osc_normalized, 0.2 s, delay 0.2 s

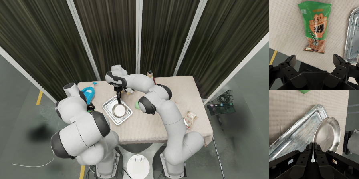R 430 179 85, -63 -5 -78, -78 -5 63, 4. L 271 408 158, -22 -15 -96, 57 -82 0, 85. Camera -158 32 1224, 53 1 -85, 1 -100 -1

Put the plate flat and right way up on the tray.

[0.002, 0.013, -0.027, 0.007, -0.003, -0.010, 1.00, 0.000, 0.000, 0.000, 0.000, 0.000, 0.000, -1.00]
